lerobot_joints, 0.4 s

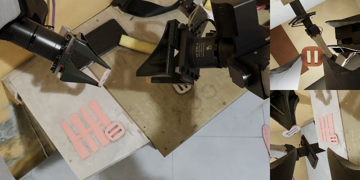R joints 27 94 54 4 -45 46, 291 29 157, 20 89 -41, 19 -45 -87, 56. L joints 2 116 86 -84 55 -26, 286 129 164, -22 -82 -53, 71 -50 50, 37. Camera 7 -3 708, 41 10 -91, 4 -99 -9
{"right_j1.pos": 26.7, "right_j2.pos": 94.4, "right_j3.pos": 54.0, "right_j4.pos": 4.4, "right_j5.pos": -44.9, "right_j6.pos": 46.4, "right_grip.pos": 65, "left_j1.pos": 1.6, "left_j2.pos": 116.2, "left_j3.pos": 85.9, "left_j4.pos": -84.0, "left_j5.pos": 55.0, "left_j6.pos": -25.7, "left_grip.pos": 43}

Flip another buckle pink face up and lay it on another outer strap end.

{"right_j1.pos": 25.2, "right_j2.pos": 99.2, "right_j3.pos": 66.8, "right_j4.pos": -19.0, "right_j5.pos": -41.3, "right_j6.pos": 27.0, "right_grip.pos": 65, "left_j1.pos": 1.2, "left_j2.pos": 109.8, "left_j3.pos": 80.4, "left_j4.pos": -78.4, "left_j5.pos": 44.0, "left_j6.pos": -10.7, "left_grip.pos": 35}
